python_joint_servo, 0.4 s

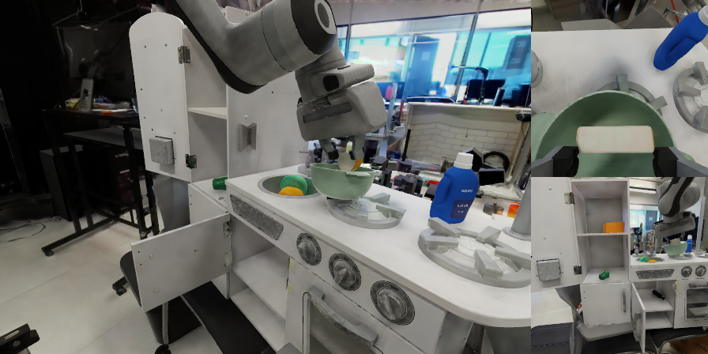R joints 7 37 -15 -92 -16 136 79, 717 -118 374, 12 -35 -93, -49 -83 25, 52. Camera 245 -278 484, 77 55 -32, 59 -81 3
arm.servo_j([0.114, 0.645, -0.265, -1.600, -0.281, 2.371, 1.386])
arm.gripper.move(0.052)

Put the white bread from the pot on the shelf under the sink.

arm.servo_j([0.119, 0.621, -0.266, -1.632, -0.282, 2.379, 1.386])
arm.gripper.move(0.050)
